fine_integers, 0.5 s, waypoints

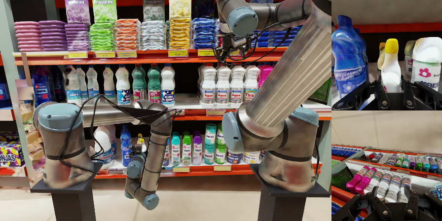R 336 -265 859, 62 -30 -73, 5 94 -34, 76. L 590 211 293, 99 3 -16, 2 -100 -2, 49. Camera -553 -1 866, 97 5 -25, 4 -100 -2
33598,-26527,85943,-912,24304,-4540,7632,58953,21132,29297,-23723,-71,-20134,4850

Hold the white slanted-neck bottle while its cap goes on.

33609,-26525,85956,-913,24306,-4540,7592,58849,21167,29364,-23721,-68,-20135,6562
